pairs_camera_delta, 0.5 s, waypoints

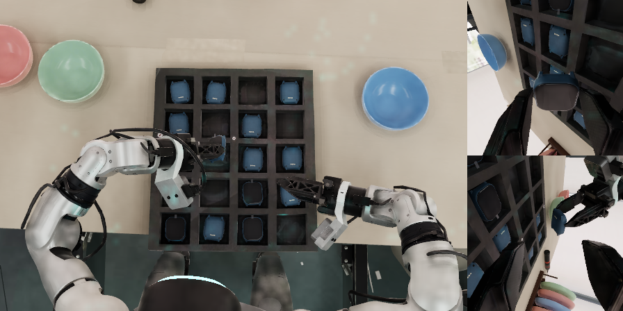R 94 54 864, -91 -17 38, -33 -26 -91, 48. L -39 -6 895, 68 -3 73, -72 13 68, 38. Camera 987, 0 -22 -97

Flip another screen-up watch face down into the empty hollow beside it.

R: position x=-52 y=-4 z=-2 rotation rx=+2.3 ry=-13.3 rz=+4.4 grip=+1 | L: position x=+3 y=+30 z=-25 rotation rx=-1.2 ry=+25.1 rz=-3.3 grip=-13
